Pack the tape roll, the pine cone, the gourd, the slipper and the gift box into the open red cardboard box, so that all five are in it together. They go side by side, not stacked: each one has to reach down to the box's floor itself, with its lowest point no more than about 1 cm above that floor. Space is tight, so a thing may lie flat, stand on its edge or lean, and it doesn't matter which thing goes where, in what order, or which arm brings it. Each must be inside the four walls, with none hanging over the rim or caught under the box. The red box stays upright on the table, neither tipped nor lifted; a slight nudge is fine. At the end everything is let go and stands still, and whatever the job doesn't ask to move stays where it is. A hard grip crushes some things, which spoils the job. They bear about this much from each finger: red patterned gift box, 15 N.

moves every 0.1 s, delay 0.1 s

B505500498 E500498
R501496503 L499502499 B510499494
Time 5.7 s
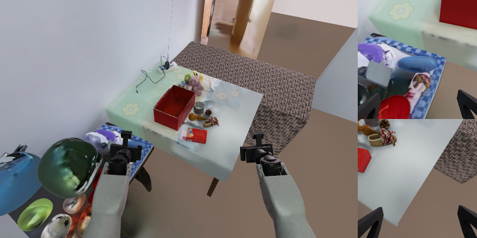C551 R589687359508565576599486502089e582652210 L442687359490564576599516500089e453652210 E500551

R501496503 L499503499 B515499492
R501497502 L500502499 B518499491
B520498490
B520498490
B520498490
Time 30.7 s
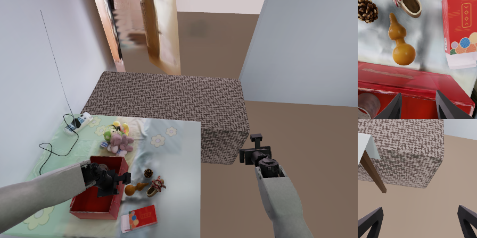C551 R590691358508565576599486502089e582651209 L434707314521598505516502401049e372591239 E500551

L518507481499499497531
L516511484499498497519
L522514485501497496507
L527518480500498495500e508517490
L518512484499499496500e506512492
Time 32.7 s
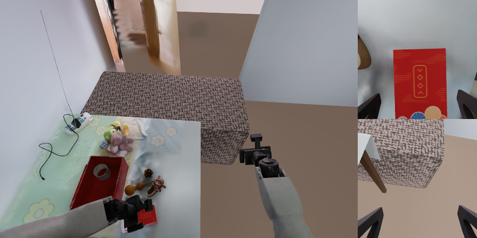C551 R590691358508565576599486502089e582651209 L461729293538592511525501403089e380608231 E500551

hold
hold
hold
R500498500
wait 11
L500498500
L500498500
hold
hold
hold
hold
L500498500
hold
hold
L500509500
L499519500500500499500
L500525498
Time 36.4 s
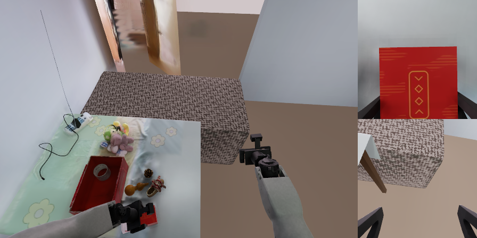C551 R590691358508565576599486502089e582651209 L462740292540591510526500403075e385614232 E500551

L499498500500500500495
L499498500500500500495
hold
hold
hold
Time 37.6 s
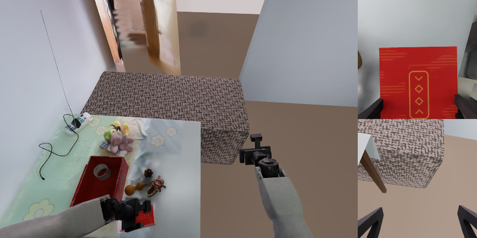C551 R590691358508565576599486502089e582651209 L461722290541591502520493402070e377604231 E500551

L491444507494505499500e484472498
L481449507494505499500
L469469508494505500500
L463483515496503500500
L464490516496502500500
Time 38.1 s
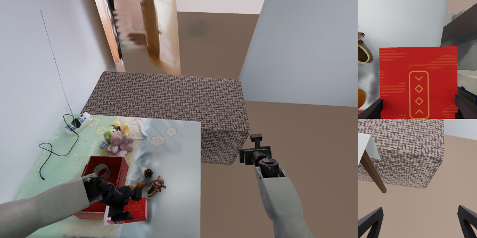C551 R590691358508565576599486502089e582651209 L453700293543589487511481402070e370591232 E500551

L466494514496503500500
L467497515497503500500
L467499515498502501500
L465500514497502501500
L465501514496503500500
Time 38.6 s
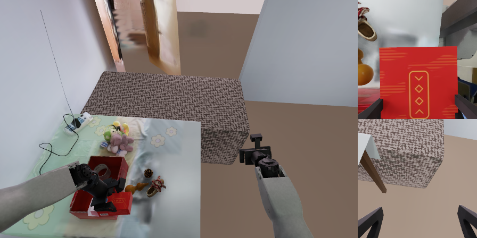C551 R590691358508565576599486502089e582651209 L437699298543588478506473404070e369588234 E500551

L470501514497502500500
L472501515498502500500
L475501512497503500500
L477502512498503500500e506508506
L487501509e505507502
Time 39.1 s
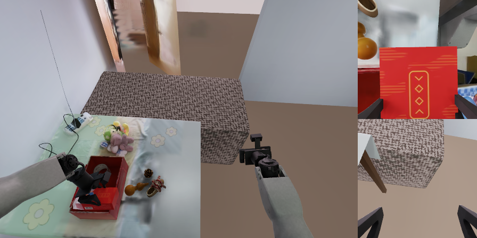C551 R590691358508565576599486502089e582651209 L420699304541586471501467405070e370589236 E500551

L492502504499501500500
L491503500497501500500
L491503503498501500500
L491502505499501500500
L494500505
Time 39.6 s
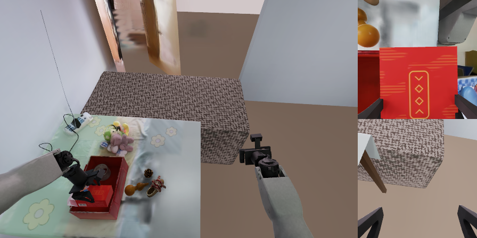C551 R590691358508565576599486502089e582651209 L413700307540586468500465406070e372591238 E500551

L496499505499501499500
L495499503
L495500504
L496500504499501500500
L498500502
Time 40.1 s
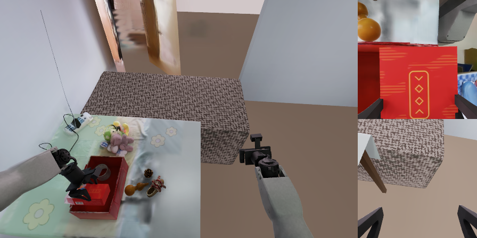C551 R590691358508565576599486502089e582651209 L409701308541585466498464407070e372592239 E500551

L502499503
L503499502
L503499501
L503499501
L502499501
L502499501
L501498500
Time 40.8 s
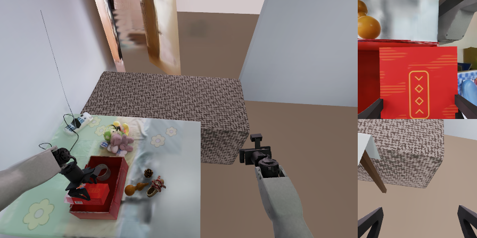C551 R590691358508565576599486502089e582651209 L409701309540585465498463407070e373592240 E500551

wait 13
R500498500
hold
hold
hold
hold
L502505501501500501500
L504511502
L504523500
L504533498
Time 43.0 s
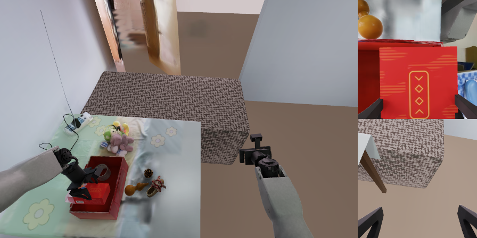C551 R590691358508565576599486502089e582651209 L409704310539586467498464407070e374594241 E500551

L504526495
L504526492
L502530494
L498523496
R500498500 L503521497
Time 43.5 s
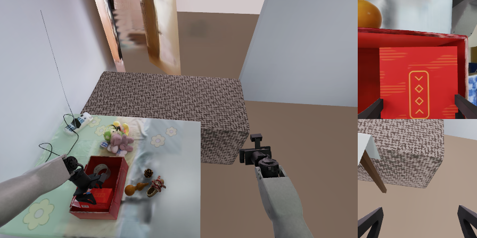C551 R590691358508565576599486502089e582651209 L409718308539586467498464407070e380602244 E500551

L504525498
L502529500
L505530498
L503526495
L501521493
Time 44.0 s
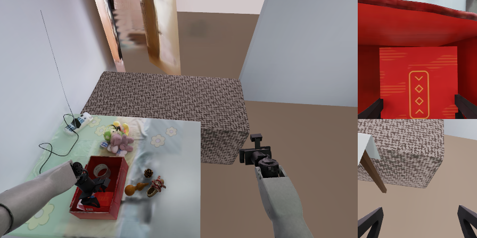C551 R590691358508565576599486502089e582651209 L409731308539586466498464407070e387610247 E500551

R501498501 L500511494
L500503497
L499499500500499500516
L499499500500499500516
R500498500 L499499500500499500509
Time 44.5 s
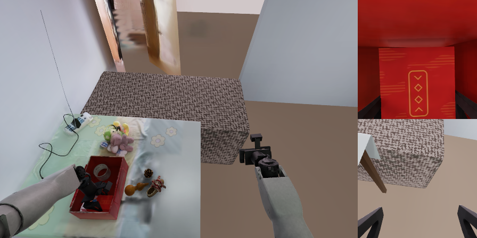C551 R590691358508565576599486502089e582651209 L410736306540585466497464407080e390613248 E500551

R500498500
hold
hold
L498488504
L496478508
L495462507500501501500
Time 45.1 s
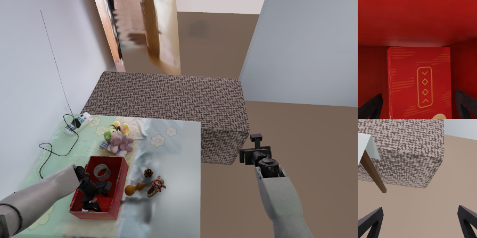C551 R590691358508565576599486502089e582651209 L410735306540585465497463407084e389611247 E500551

L497450509501500502500
L504446510503502508500e472469485
L510448511504504514500e477471488
L523458512504507515500
L532469513504507515500
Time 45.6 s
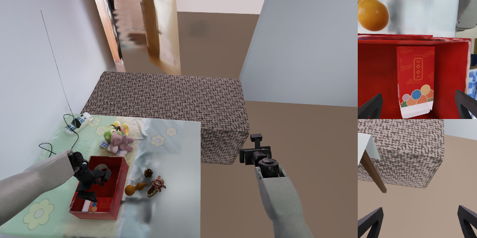C551 R590691358508565576599486502089e582651209 L412712312525591468500467406084e379600244 E500551

R500498500 L536482519504506513500
R500498500 L537490520503505511500
L534495521503504509500
L534498519503504509495
L534501520504504511495
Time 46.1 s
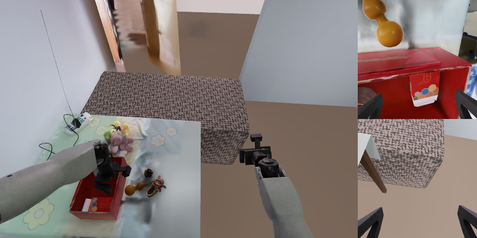C551 R590691358508565576599486502089e582651209 L426706319501596472499472404083e383601251 E500551

L531501518503503510495
L526512514503504510500
L516522511503504512500
L510520507503502510500
L509518501501502506500
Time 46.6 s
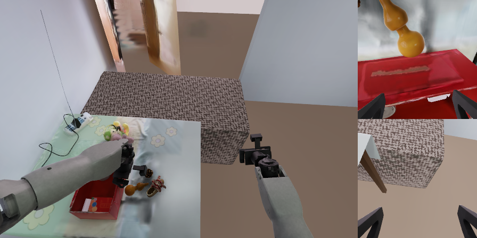C551 R590691358508565576599486502089e582651209 L436713326480595478499478403078e393607261 E500551

L505515501501502505500
L499514501502501505500e512511500
R500498501 L500511500501500504500e510510498
L501512495500500503500
L503509497
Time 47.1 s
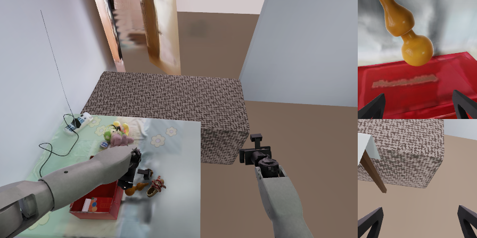C551 R590691358508565576599486502089e582651209 L437720327471594481499480402078e399612262 E500551

R500498500 L502507499500501502500
L501506500500501503500
L501506499501501503500
L503505500
L502502500
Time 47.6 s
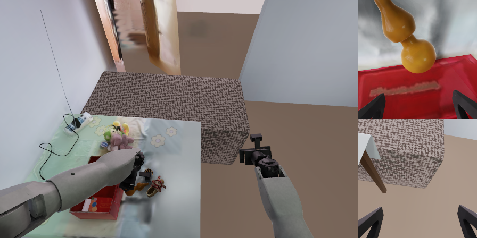C551 R590691358508565576599486502089e582651209 L437724327467593482498481402078e402614263 E500551

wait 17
L500498500
hold
hold
hold
hold
hold
hold
L500506498
L500514497
L502520494499500500500
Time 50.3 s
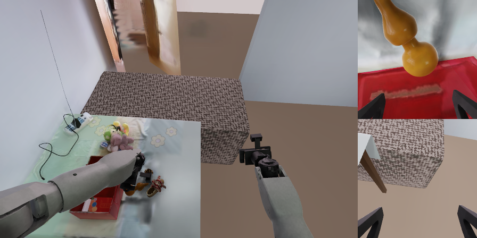C551 R590691358508565576599486502089e582651209 L437726327467593483499482402078e403616263 E500551

L503520493
L504519494
L503518495499499500500
L502519494
L504519495
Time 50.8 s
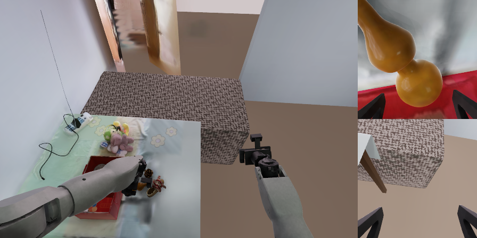C551 R590691358508565576599486502089e582651209 L437737324465592482499481402078e408620262 E500551

L504510496500500499495
L503502498500500499495
R500498500 L502498500500499499490
L501497502500499500490
L500497502500499500490
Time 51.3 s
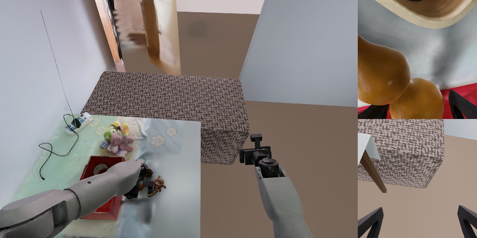C551 R590691358508565576599486502089e582651209 L438742322465592482499480402067e412623261 E500551

L500497502500500499490
L500498502500500500490
L500498501500500500490
L500498501500500500495
L500498500500500500495
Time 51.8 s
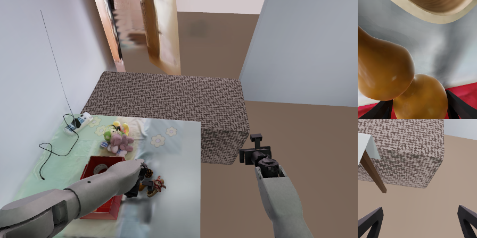C551 R590691358508565576599486502089e582651209 L438742322465592482499480402061e411622261 E500551

L500480501500501500495
L500463501500503500505
L498447503500508500500e468475497
L493440506500513501500e465471497
L491439503499515501500
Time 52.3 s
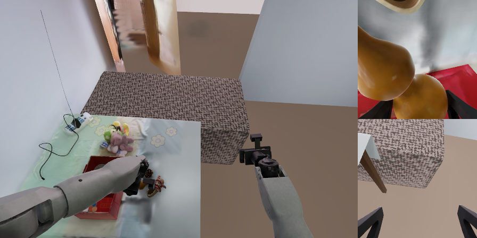C551 R590691358508565576599486502089e582651209 L440727322465592483491478403061e403616261 E500551

L492439503499515500500
L477448504500517500500
L461456505500519501500
L451475502499514502500
L452489500499510502500
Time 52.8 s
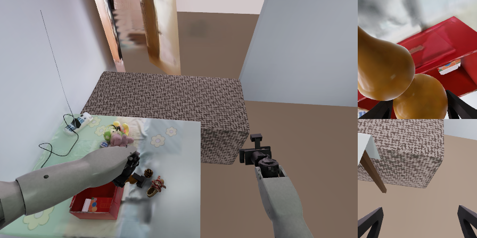C551 R590691358508565576599486502089e582651209 L432702324462592492462477410061e388601259 E500551

L457497498499509502500
L474498497499506501500
L474498499500506501500
L468500501500509501500
L461499500499509501500
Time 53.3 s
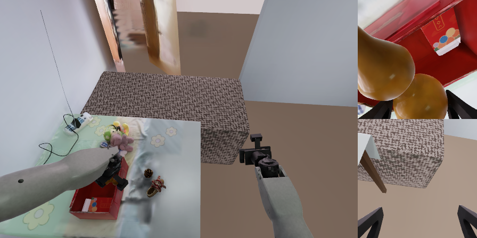C551 R590691358508565576599486502089e582651209 L416701324460592497450476417061e380595253 E500551

L469498497499504502500
L470504499499506502500
L470512501499510501500
L471514499499510501500
L476520498499507502500
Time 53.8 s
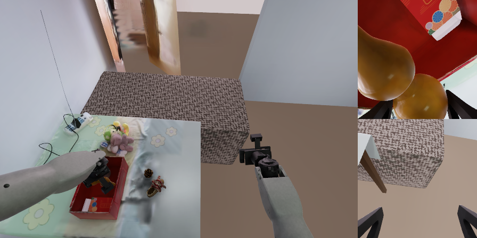C551 R590691358508565576599486502089e582651209 L402705325460591503438475426061e377592250 E500551

L482524498499506502500
L490525496499505501500
L499519496499504500500e506511498
L502514498e506511498
L501514497
